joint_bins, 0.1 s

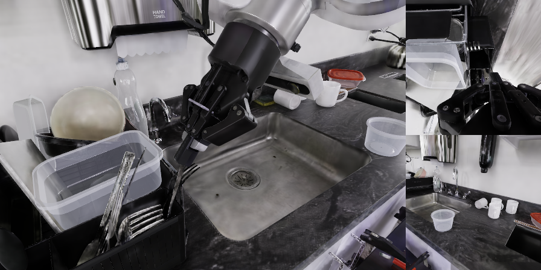R joints 52 -2 3 -128 51 150 -75, 328 542 383, -2 64 -76, -100 1 4, 3. Camera 110 654 556, 73 -46 -51, -55 -84 -3

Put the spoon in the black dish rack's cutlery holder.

128 131 129 128 132 130 124 0
